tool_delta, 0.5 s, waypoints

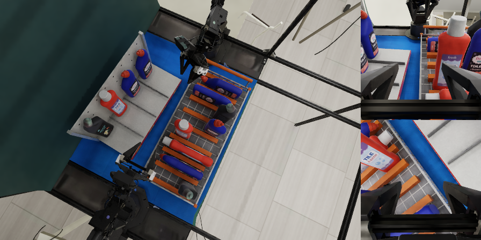R 25 797 368, -45 70 -56, -45 36 82, 62. L -132 759 44, 44 11 89, 90 -2 -44, 63. Camera 1029, 0 98 21, 100 0 0

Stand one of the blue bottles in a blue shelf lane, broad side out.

R444465500455476546500 L500500500
